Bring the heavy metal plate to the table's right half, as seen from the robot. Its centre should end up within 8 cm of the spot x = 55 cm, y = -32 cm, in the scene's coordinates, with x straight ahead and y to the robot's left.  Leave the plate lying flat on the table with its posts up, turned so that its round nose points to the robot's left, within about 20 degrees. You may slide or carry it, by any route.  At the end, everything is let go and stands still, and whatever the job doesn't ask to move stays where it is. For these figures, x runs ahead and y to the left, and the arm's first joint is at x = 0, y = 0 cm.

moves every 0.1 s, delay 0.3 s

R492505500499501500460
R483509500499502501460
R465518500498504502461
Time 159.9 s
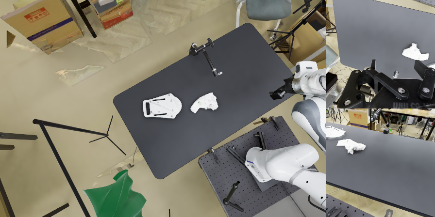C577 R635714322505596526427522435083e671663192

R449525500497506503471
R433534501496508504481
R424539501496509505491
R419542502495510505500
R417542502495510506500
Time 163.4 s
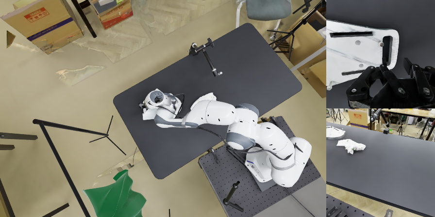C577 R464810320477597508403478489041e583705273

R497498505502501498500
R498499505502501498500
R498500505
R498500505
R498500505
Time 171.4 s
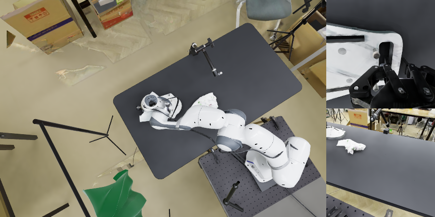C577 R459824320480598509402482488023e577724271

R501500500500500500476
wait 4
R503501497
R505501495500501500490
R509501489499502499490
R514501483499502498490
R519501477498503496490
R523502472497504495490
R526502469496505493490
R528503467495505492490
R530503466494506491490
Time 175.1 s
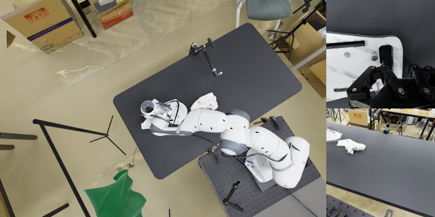C577 R471825305499600502400499492041e577715267

R494502503498502500500
R494501501
R495502499
R496501497
R497501496
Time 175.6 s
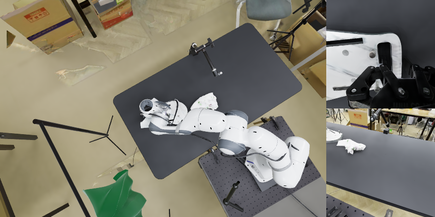C577 R471825307500600501400500494041e577717268

R498500496
R498500496
R498500496
R498500496
R498500496
R498500496
R498500497
R499500498
hold
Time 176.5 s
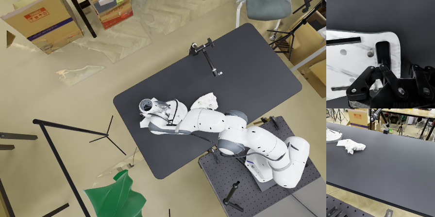C577 R470825307500600501400500494041e576719268

hold
R500500499499498500500
R500500499499496500500
R500500499499494500500
R499500499499493500500
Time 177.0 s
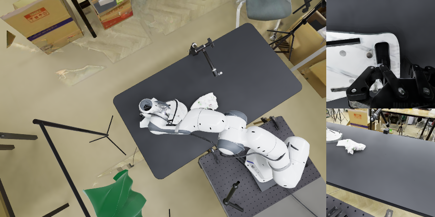C577 R470825307500600500400500494041e576719267

R499500500499492500500
R499501500500492500500
R500502501500494500500
R500503502500496500500
R500502502
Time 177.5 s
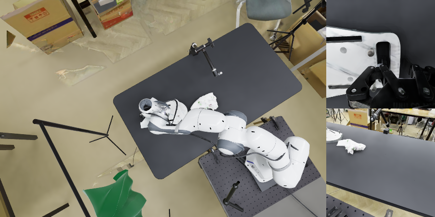C577 R470825306501600500401501486041e576720267

R500501502
hold
hold
hold
R500500501500499500460
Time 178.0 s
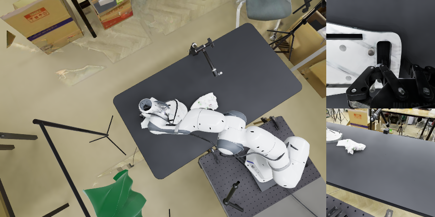C577 R470826306501600500401501483041e576720267

R501500501500499500460
R501500502500499500461
R501500503500500500471
R501501502500500501478
R501501502500500501478
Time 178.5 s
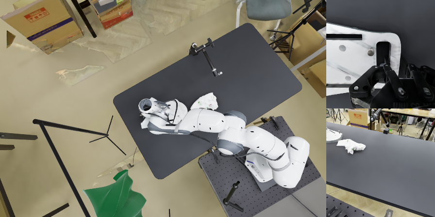C577 R470826306501600500401501483022e576721268

R501501502500500501478
R501501502
R501501502
R501501502
R501501502
R501493502
R501485502
R501483500501502501490
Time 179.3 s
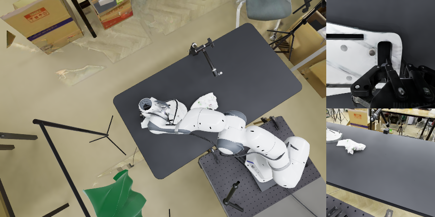C577 R470826306500600499401500483022e576721268

R500480498501505502490
R502475495501510504490
R503470491501514505490
R508463487500520507490
R514458482499524508490
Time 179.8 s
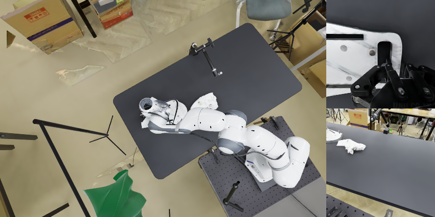C577 R469826306499600499401498485022e577718268

R526453479499528510490
R538451477498531510490
R554449479499532511490
R567447482499532512490
R580447488501532512490
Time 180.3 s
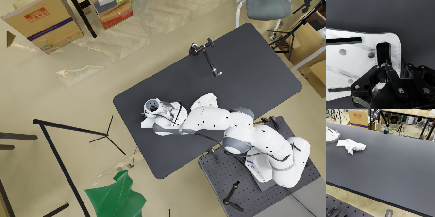C577 R470818304486599502401486506023e582703268

R588447493502531511490
R594448499503530510490
R596449502504529510490
R595451508505528510490
R593453512505526509490
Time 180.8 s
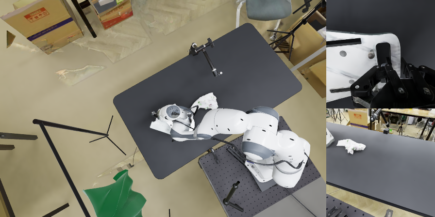C577 R489807302473596512411471535023e593679261

R590457517505525508490
R586460522505524508490
R583464527504522507490
R579466530503521507490
R576469532501519506490
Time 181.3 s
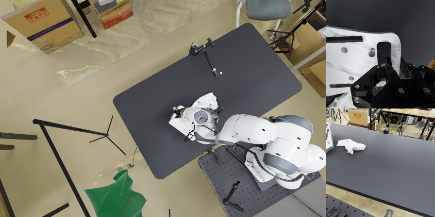C577 R520798310471592528427460556022e606664250

R573472534501518506490
R571475534500517506490
R570477535500516506490
R569479534500515507490
R568480534500514507490
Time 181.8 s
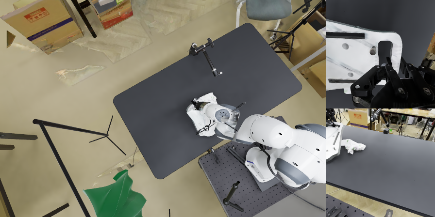C577 R550792324478589540442455568022e615657243

R568481534500513507490
R568482534501512507490
R568483534501512506490
R568484535501512506490
R568485536501513506490
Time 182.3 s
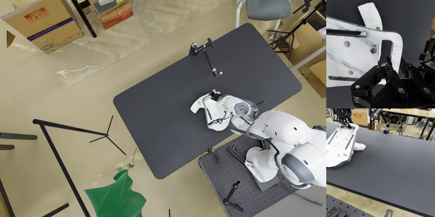C577 R578788337484587546457452577022e622654243

R567486538502514506490
R567488540501517507490
R568489543501519507490
R566490545501523506490
R562491546501525506490
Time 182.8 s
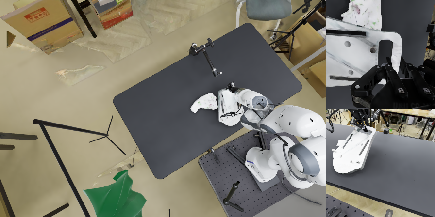C577 R606787347492587548473451583022e628653247

R556492547500528506490
R552493549499529505490
R551494551498531505490
R549495553498532505490
R549497555498533505490
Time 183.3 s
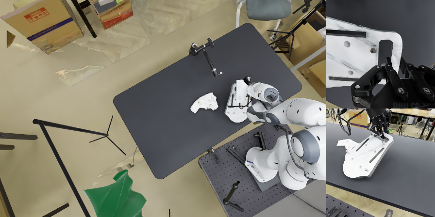C577 R630791356503589545500455589022e632654256

R549499556498533505490
R549503558497533506490
R550506560496532506490
R550509561495531507490
R550511563494530508490
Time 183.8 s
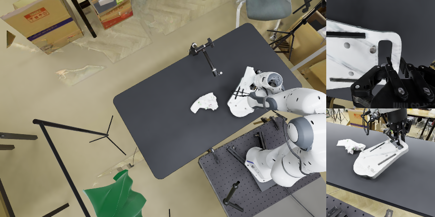C577 R649796367515593534533463587021e633659267

R549513564494529509490
R548514564494528510490
R544515563494527511490
R541515562495526511490
R533512556496522510490
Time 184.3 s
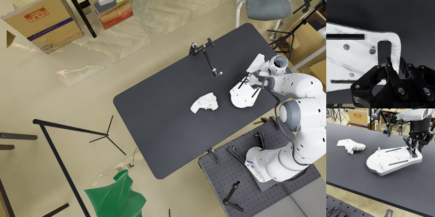C577 R668806380517597516564477573021e635669284

R526509551498519509490
R518504544500516508490
R512500538501514507490
R508497534502512506490
R507495532502512505490
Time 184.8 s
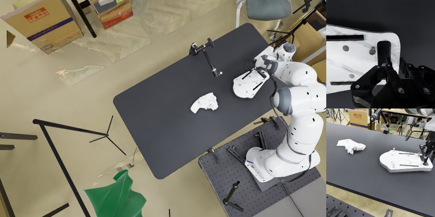C577 R682817391510599503580490559021e641683299

R507494531502512505490
R508494530502512505490
R508494529502511505490
R508494528502511505490
R507495527503510504490
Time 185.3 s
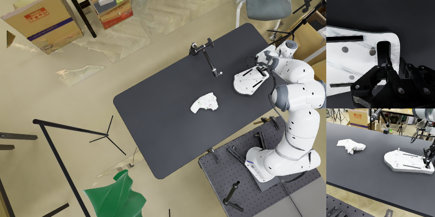C577 R685822395506600499585495553022e645691304

R505497525502510504490
R504498522502509504490
R503500520502508504490
R500500500500500500490
hold
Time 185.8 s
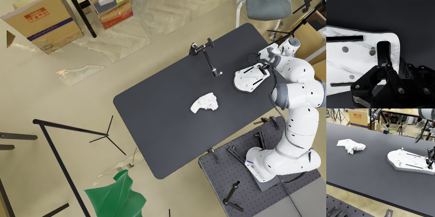C577 R688823398503600498588498548021e647694306

hold
hold
R500500500500500500520
R500500500500500500520
R500500500500500500520
